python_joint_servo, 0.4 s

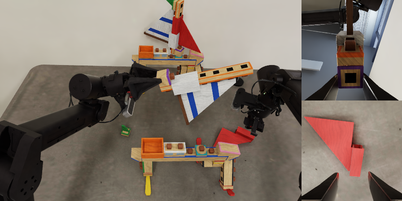R joints -4 110 101 -69 0 -69, 411 -338 133, 17 -2 -99, 89 -43 16, 39. L joints -20 115 80 80 66 130, 386 -6 363, -3 -96 29, 99 -7 -13, 31. Camera 6 11 716, 65 0 -76, 2 -100 1
right.servo_j([-0.071, 1.917, 1.759, -1.196, 0.007, -1.210])
right.gripper.move(0.039)
left.servo_j([-0.354, 1.998, 1.398, 1.404, 1.148, 2.277])
left.gripper.move(0.031)

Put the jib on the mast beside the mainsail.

right.servo_j([-0.062, 1.973, 1.758, -1.149, 0.060, -1.134])
right.gripper.move(0.038)
left.gripper.move(0.000)
